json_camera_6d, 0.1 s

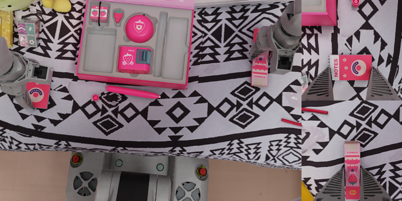R 327 -127 1101, 0 19 98, -99 -10 2, 45. L -342 -40 1097, 0 19 98, -10 98 -18, 115. Base. Camera 1084, 0 -19 -98
{"right": {"position": [0.327, -0.127, 1.101], "rotation": [-0.102, 0.977, -0.186, -0.995, -0.100, 0.020], "gripper": 0.045}, "left": {"position": [-0.342, -0.040, 1.097], "rotation": [0.994, 0.104, -0.016, -0.105, 0.977, -0.184], "gripper": 0.115}, "base": [0.000, 0.000, 0.000]}

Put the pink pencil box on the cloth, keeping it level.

{"right": {"position": [0.327, -0.127, 1.101], "rotation": [-0.101, 0.978, -0.185, -0.995, -0.099, 0.021], "gripper": 0.056}, "left": {"position": [-0.342, -0.040, 1.097], "rotation": [0.994, 0.104, -0.016, -0.105, 0.977, -0.184], "gripper": 0.120}, "base": [0.000, 0.000, 0.000]}
